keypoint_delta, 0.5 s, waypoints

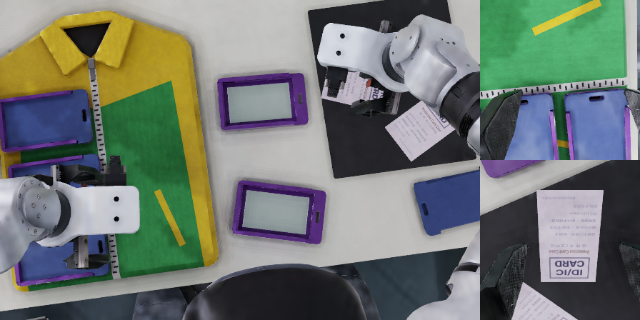R 152 958 247, -25 97 6, 23 0 97, 71. L -152 914 70, 34 94 1, 5 -1 -100, 79. Camera 987, 0 99 15, 100 0 0

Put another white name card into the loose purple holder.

R502516499499499503497500495 L500500500500500495500500504
